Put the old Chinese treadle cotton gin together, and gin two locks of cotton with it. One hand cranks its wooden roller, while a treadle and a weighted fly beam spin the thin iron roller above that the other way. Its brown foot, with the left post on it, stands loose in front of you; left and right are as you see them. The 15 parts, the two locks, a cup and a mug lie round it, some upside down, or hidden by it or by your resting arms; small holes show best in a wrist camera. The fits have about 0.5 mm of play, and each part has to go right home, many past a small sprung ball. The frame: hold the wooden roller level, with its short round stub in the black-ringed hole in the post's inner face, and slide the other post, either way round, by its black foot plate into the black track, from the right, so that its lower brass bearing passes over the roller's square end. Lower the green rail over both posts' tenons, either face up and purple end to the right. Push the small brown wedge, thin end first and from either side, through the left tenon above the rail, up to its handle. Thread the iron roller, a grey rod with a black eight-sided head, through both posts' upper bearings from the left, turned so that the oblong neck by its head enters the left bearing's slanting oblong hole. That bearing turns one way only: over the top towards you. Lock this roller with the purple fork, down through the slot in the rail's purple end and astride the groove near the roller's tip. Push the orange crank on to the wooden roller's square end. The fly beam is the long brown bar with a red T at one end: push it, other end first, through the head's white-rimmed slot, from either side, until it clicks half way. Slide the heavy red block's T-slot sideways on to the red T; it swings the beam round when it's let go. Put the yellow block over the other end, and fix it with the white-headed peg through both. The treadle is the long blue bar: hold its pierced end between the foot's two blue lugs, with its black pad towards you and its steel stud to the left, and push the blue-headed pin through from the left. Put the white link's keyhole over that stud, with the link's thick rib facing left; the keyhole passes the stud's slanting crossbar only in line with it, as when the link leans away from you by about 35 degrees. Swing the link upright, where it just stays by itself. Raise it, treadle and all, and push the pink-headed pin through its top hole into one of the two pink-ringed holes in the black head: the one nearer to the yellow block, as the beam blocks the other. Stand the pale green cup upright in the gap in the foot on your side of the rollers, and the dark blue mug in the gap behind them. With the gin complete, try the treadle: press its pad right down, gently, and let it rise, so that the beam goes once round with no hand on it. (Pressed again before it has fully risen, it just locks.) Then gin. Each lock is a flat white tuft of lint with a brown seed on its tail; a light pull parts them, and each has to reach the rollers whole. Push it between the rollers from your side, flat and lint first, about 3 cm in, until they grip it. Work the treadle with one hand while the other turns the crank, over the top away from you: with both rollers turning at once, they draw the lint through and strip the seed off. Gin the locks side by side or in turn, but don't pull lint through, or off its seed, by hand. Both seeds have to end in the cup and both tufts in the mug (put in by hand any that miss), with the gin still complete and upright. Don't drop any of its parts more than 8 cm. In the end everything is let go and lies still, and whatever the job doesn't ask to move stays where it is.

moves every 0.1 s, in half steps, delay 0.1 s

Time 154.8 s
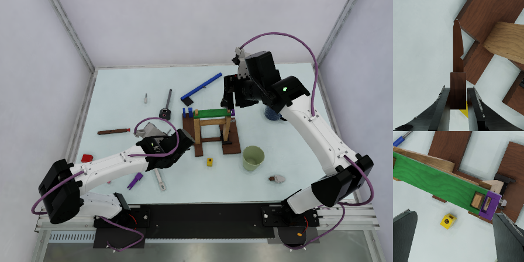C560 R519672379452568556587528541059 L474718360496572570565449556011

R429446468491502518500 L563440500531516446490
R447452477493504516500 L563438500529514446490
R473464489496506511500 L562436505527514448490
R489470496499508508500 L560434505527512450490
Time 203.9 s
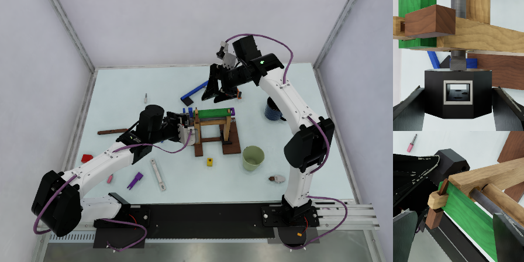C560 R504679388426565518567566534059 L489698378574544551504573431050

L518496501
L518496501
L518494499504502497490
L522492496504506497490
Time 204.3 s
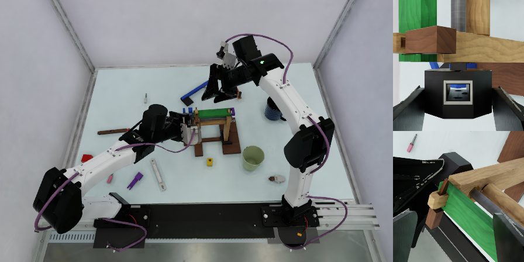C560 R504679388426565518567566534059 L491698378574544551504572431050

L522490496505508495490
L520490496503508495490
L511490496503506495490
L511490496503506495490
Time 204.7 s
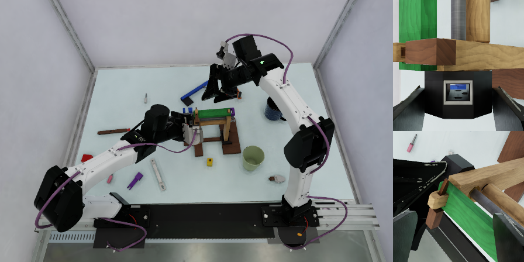C560 R504679388426565518567566534059 L492698378574544551504573431050

L511490496503506495490
L511490496503506495490
L511490496503506495490
L511490496503506495490
L511490496504506497490
L511492496504506497490
L511492496504506497490
L511492496504506497490
L511492496504506497490
L511492496504506497490
L508494497502504498490
L502498500500500500490
L502498500500500500516
L502498500500502500516
L502498500500502500515
L498494500
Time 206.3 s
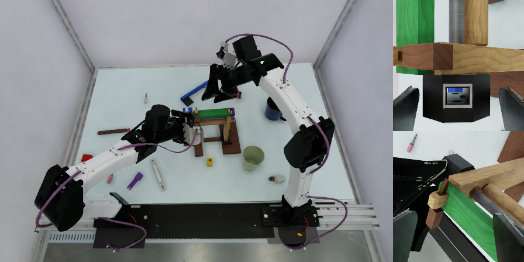C560 R504679388426565518567566534059 L493699378574545550503572430064

L496488501
L494488501
L494488501
L485478484
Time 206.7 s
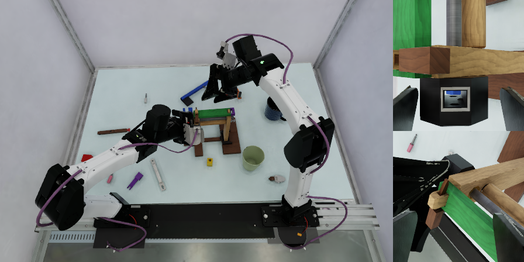C560 R504679388426565518567566534059 L493699378575544550503572430064

L478466469
L471454453
L465454445
L461474444491494506500
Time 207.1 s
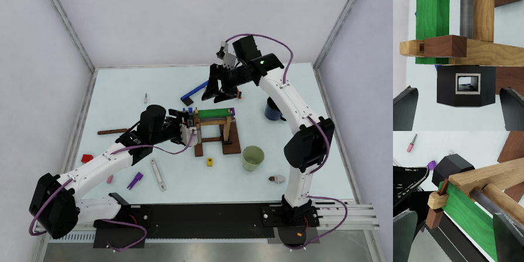C560 R504679388426565518567566534059 L491690373576540551505574433064

L456494447482490512500
L443528456466480516500
L432550464457472520500
L427572471451466523500
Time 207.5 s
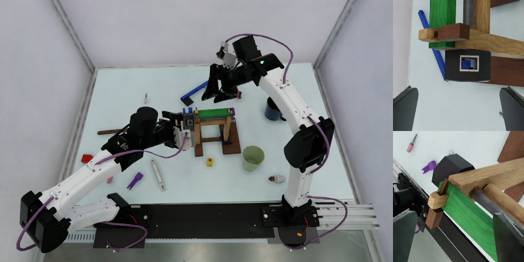C560 R504679388426565518567566534059 L486686367574544550507570429064

L426584475447462524500
L425588477447460524500
L423586482447458524500
L421586480447456524500
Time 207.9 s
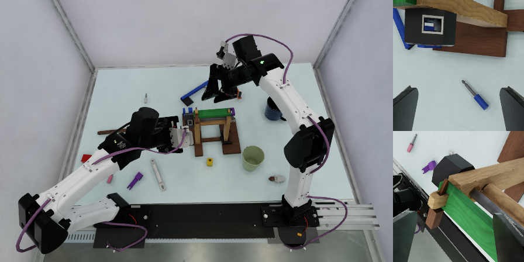C560 R504679388426565518567566534059 L478695364564560548513553416064

L422582476450456526500
L422576472452456525495
L419574468452456525495
L416570465454456525500
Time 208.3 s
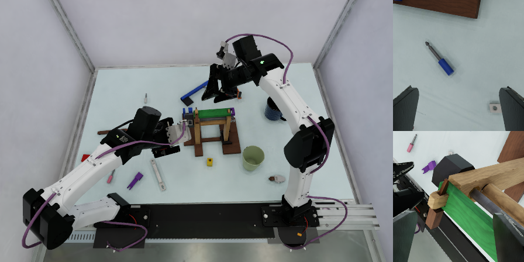C560 R504679388426565518567566534059 L470705361550575544525536410060

L413568461454456525500
L414566455454456527500
L414566453454456527500
L415564449454456529500
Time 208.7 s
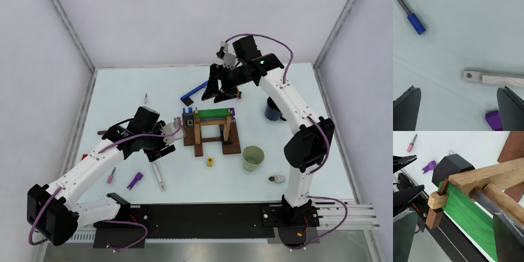C560 R504679388426565518567566534059 L460713358536586536540521411060

L413564447454456529500
L412564443455456531500
L411566437453456531500
L410568431451458531500
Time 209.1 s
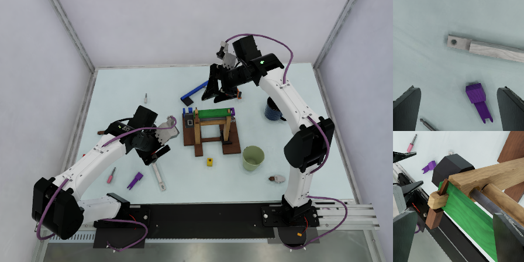C560 R504679388426565518567566534059 L451720354523594527556510417060

L408570423449458532500
L412568419449460532500
L417562416451464530500
L431550423458472526500
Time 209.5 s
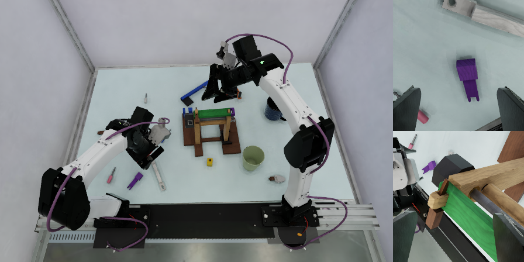C560 R504679388426565518567566534059 L441728348511599513570502429060

L442538431466478523500
L456526441473488519500
L464520450477492517500
L467516453479496516500
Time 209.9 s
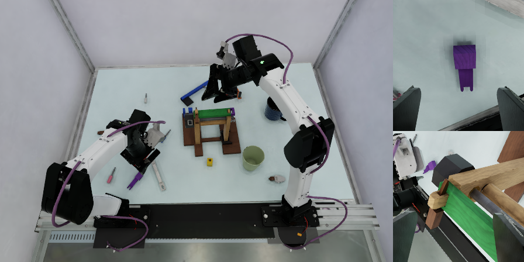C560 R504679388426565518567566534059 L438731346507599507575499434060

L469516455481496516500
L469516455480498514500
L469514455480498514500
L474512458482498512500
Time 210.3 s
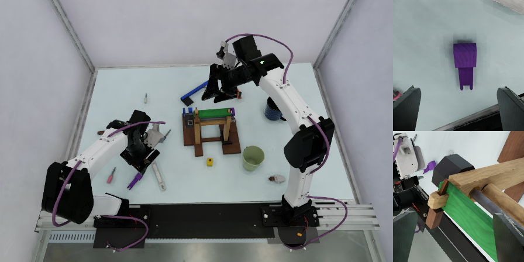C560 R504679388426565518567566534059 L436732343505600504576499435060

L480506471487500508500
L489502486493500505500
L495500495
hold
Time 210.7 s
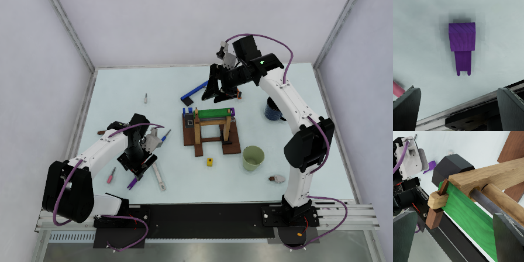C560 R504679388426565518567566534059 L434733339500600498577499436060

hold
hold
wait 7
L512512510502498500488
L519522517502494500488
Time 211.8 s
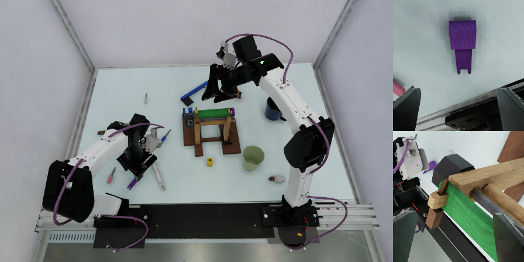C560 R504679388426565518567566534059 L433733339500600498577499436058

L524528520500494500491
L522530518502494500500
L517528515504496499500
L514526512506496499500
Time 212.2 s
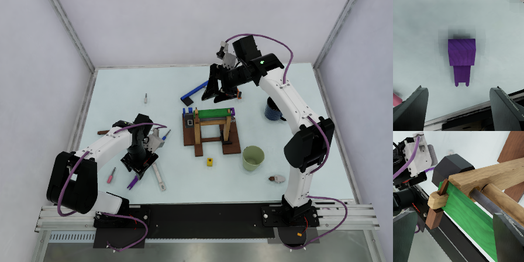C560 R504679388426565518567566534059 L435737341500600497578498438048

L511522506
L509522504
L507520505
L507522505
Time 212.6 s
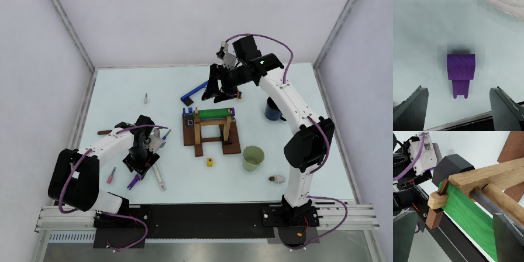C560 R504679388426565518567566534059 L436740342500600497579498439048

L507522503
L507516503
L507512503
L507506503
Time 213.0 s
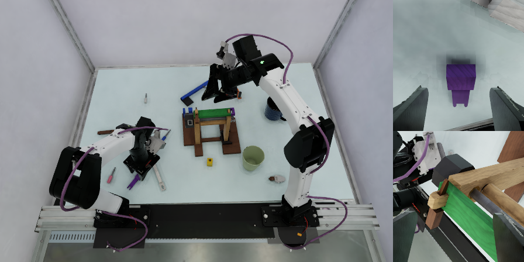C560 R504679388426565518567566534059 L436742342500600497579498439048

L506506501
L504506499
L504506499
L504504499
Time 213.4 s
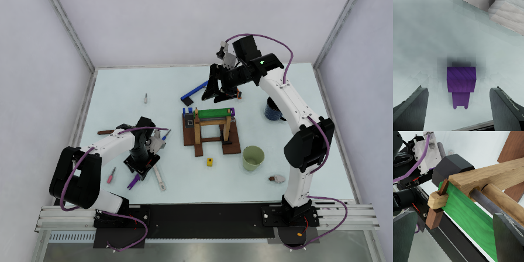C560 R504679388426565518567566534059 L436742342500600498579499439048

L504502499
hold
hold
hold
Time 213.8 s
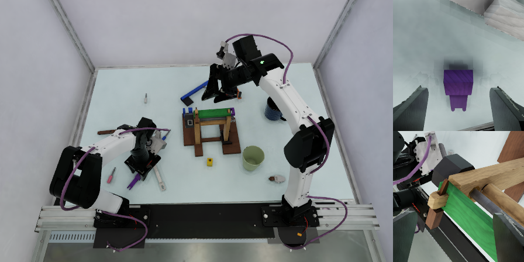C560 R504679388426565518567566534059 L437743342500600498579499439048

hold
L498506500
L498512502
L498512502
L501508504500500500460
L501502504500500500460
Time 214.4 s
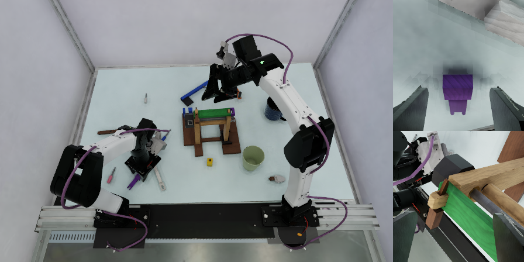C560 R504679388426565518567566534059 L437744342500600497579499439036

L501500504502500500464
L499500504500500500480
L501500504500500500480
L501500504500500500480
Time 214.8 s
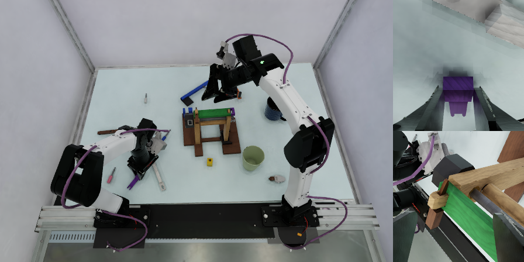C560 R504679388426565518567566534059 L437744342500600497579499439021

hold
hold
hold
hold
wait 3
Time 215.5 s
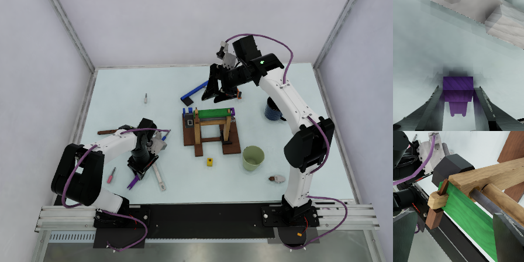C560 R504679388426565518567566534059 L437744342499600497579498439021

R498498490513496495500 L500474502
R496496480525494491500 L500450502
R496492470538490487500 L510412512507502493490
R497482460550488485500 L521382516510502488490
R496468458558484485500 L541366523516506477490
R501464463564486484500 L557366524518508468490
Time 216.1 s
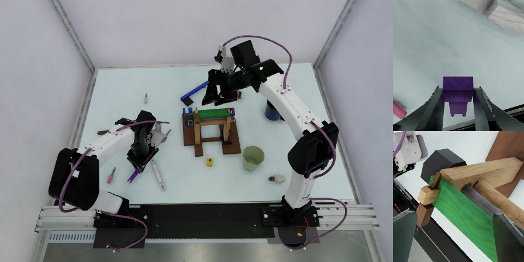C560 R504681384430567524569558543059 L439734348503600504579500439021

R507470470564488484500 L573380521517512460490
R509478474562490482500 L583390521518514456490
R512480477562492482500 L592396524520518454490
R514478479562494482500 L597394527523520451490
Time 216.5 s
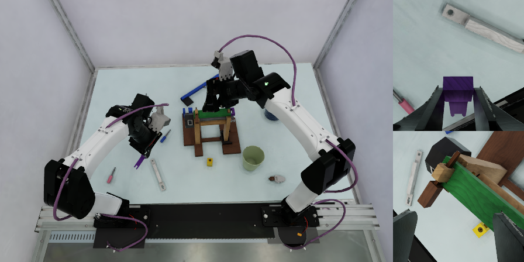C560 R505677376433564538569536562059 L451715356521596517576495435021

R518476478564496484500 L603388530527522450490
R523472480564496484500 L608382533529522448490
R527470481565498486500 L617374537531524446490
R529468482565500486500 L621370541531524446490
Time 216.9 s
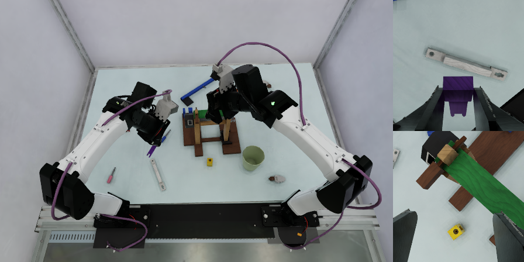C560 R507675370435557550568514572059 L465700362542587525567489427021

R533472482565504486500 L625370540531526446490
R535472481565506486500 L629376539529528446490
R541472482565508488500 L629380535527530446490
R548472483565510488500 L631378535529532446490
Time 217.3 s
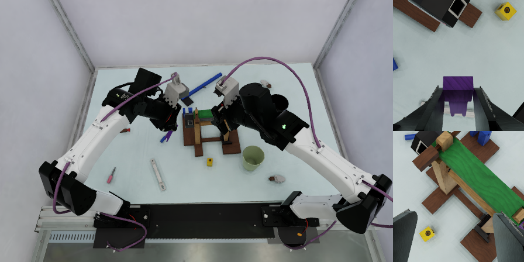C560 R512674365437547562567492574059 L480686368560574530557486419021

R554474482563514490500 L633380534529534446490
R558476481563516490500 L634382532531536446490
R564480482562520493500 L630388531531536446490
R568486483560522493500 L626394530531538447490
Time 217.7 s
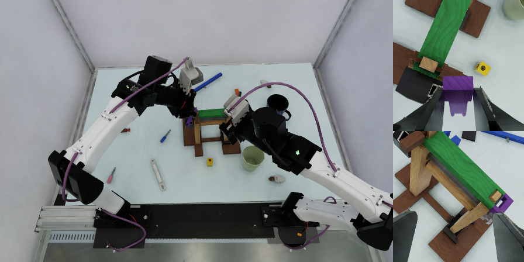C560 R519672360440531574567469567059 L498674374577558527543485411021

R561488489550522495500 L617404525531536449490
R554488494540522497500 L619402525535538447490
R535488502528518497500 L622408522539542446490
R520494507516514497500 L605422515536538451490
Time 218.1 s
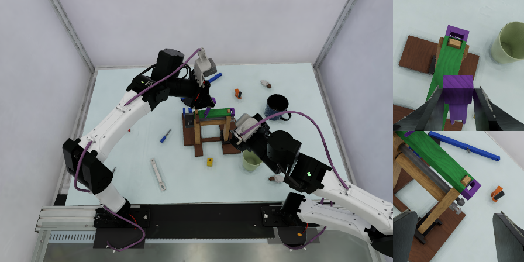C560 R528671356447513584571453553059 L516668380590539519526488404021

R510500508510508498500 L581440511533532457490
R503504506506506499500 L566452506530528462490
R501508504 L550472497525524469490
R500510502 L539496493520522476490
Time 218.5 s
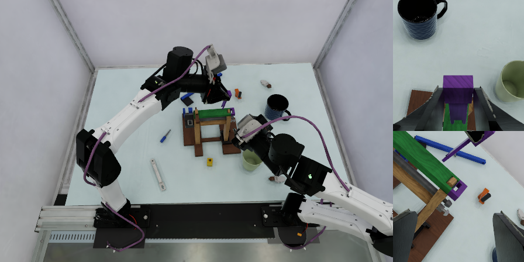C560 R529670357449510585572451549059 L527665384596524513514496401021

R500508502 L526512489513518483490
R500504502 L520516486512514486490
L512500486510512488490
L510484486510510488490
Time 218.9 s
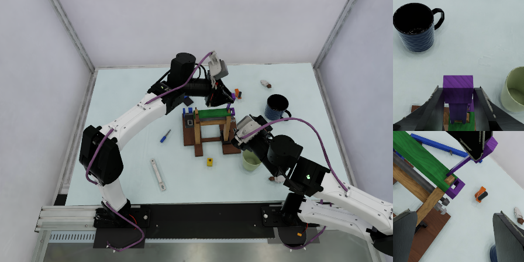C560 R529671357450510586573450548059 L529671384598520509510498401021

L507478484508508490490
L507478484508508490490
L506478487506508491490
L506478487507508493490
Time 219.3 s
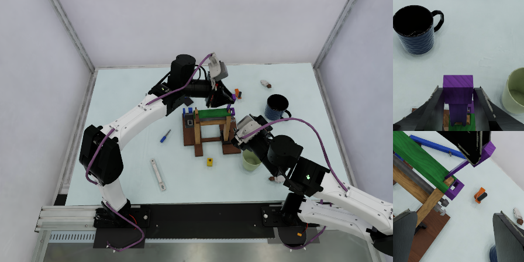C560 R529671357450509586573450547059 L530671384598519509509498400021

L506478487507506493490
L504478487507506493490
L504478487505506493490
L502478489505504495490
